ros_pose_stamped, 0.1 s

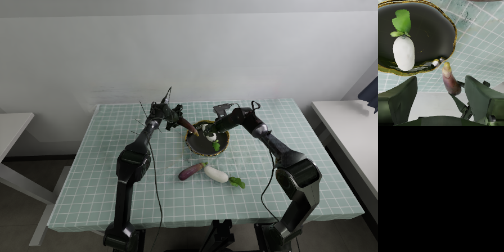R 408 -70 204, 35 41 -84, -48 85 22, 66. L 547 85 131, 45 -34 -82, -66 49 -57, 39. Camera -99 53 855, 64 -2 -77, -4 -100 0
right_pose: {position: {x: 0.4081, y: -0.0704, z: 0.2041}, orientation: {x: -0.216, y: 0.936, z: 0.167, w: 0.223}}
right_gripper: {position: 0.0662}
left_pose: {position: {x: 0.5474, y: 0.0851, z: 0.1313}, orientation: {x: -0.431, y: 0.852, z: -0.266, w: 0.132}}
left_gripper: {position: 0.0390}

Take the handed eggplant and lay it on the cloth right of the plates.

right_pose: {position: {x: 0.4083, y: -0.0705, z: 0.2039}, orientation: {x: -0.216, y: 0.936, z: 0.167, w: 0.223}}
right_gripper: {position: 0.0670}
left_pose: {position: {x: 0.5197, y: 0.0529, z: 0.1473}, orientation: {x: -0.393, y: 0.871, z: -0.268, w: 0.123}}
left_gripper: {position: 0.0283}
